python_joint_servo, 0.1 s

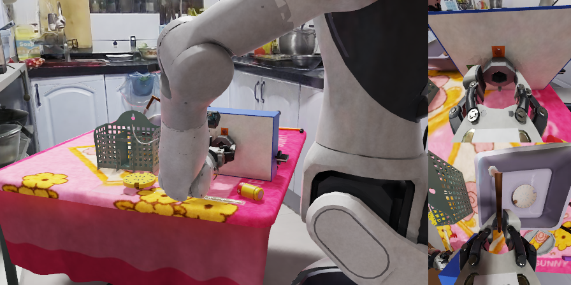R joints 8 -78 -42 -55 44 19 35, 639 -97 152, 45 16 -88, 21 -98 -7, 10. L joints 36 -61 30 -66 39 -13 59, 373 14 89, 20 -98 2, -98 -20 0, 61. Camera -159 890 395, 52 -81 -28, -84 -54 0
right.servo_j([0.133, -1.362, -0.731, -0.966, 0.762, 0.326, 0.609])
right.gripper.move(0.010)
left.servo_j([0.626, -1.069, 0.526, -1.148, 0.674, -0.220, 1.036])
left.gripper.move(0.061)

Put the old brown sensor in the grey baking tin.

right.servo_j([0.069, -1.396, -0.761, -0.948, 0.724, 0.333, 0.537])
right.gripper.move(0.000)
left.gripper.move(0.020)
